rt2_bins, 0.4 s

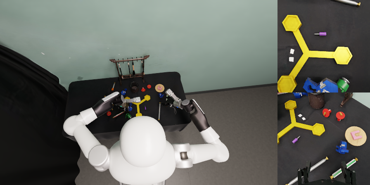R 447 -237 151, 50 50 -70, 70 -71 0, 70. L 408 96 96, 4 -25 -97, -99 -12 -1, 48. Camera 0 -2 1267, 44 0 -90, -5 -100 -2

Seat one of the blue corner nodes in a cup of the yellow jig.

0 128 128 128 128 128 128 0 109 97 115 129 129 171 241
